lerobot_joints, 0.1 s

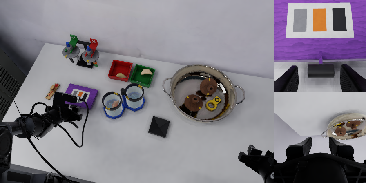R joints -10 38 -35 0 47 4, 210 -332 211, 67 -11 -73, 15 99 -1, 42. L joints 15 91 -19 38 -21 -25, 298 325 28, 62 -4 -78, -6 -100 0, 44. Camera 22 -10 796, 47 10 -88, 20 -98 0
{"right_j1.pos": -9.9, "right_j2.pos": 38.1, "right_j3.pos": -34.6, "right_j4.pos": -0.4, "right_j5.pos": 47.5, "right_j6.pos": 3.8, "right_grip.pos": 42, "left_j1.pos": 15.1, "left_j2.pos": 90.9, "left_j3.pos": -18.6, "left_j4.pos": 37.7, "left_j5.pos": -21.0, "left_j6.pos": -24.9, "left_grip.pos": 44}

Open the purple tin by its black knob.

{"right_j1.pos": -9.9, "right_j2.pos": 38.1, "right_j3.pos": -34.6, "right_j4.pos": -0.4, "right_j5.pos": 47.5, "right_j6.pos": 3.8, "right_grip.pos": 43, "left_j1.pos": 14.3, "left_j2.pos": 92.5, "left_j3.pos": -18.7, "left_j4.pos": 33.4, "left_j5.pos": -22.7, "left_j6.pos": -20.6, "left_grip.pos": 45}
